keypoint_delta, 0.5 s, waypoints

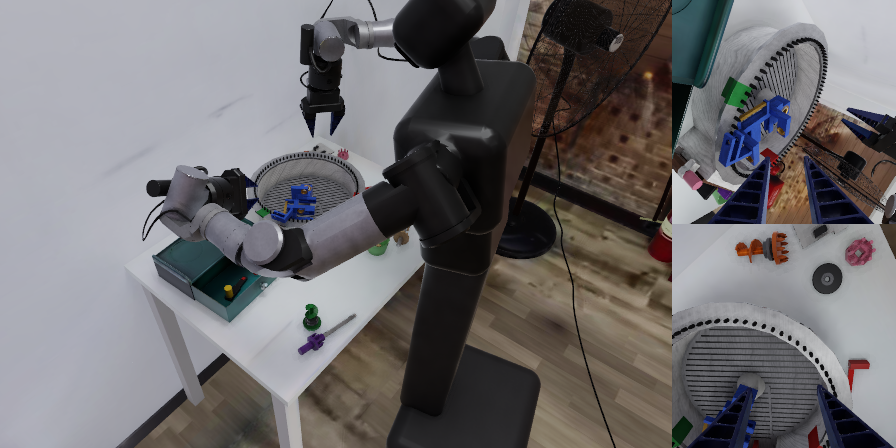R -37 846 1260, -10 99 4, 95 8 30, 55. L -201 838 979, 33 57 75, -7 -78 62, 31. Camera 1044, 0 70 72, 100 -1 0

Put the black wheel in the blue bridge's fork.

R505514523498501535512502466 L500500500500504497499497502
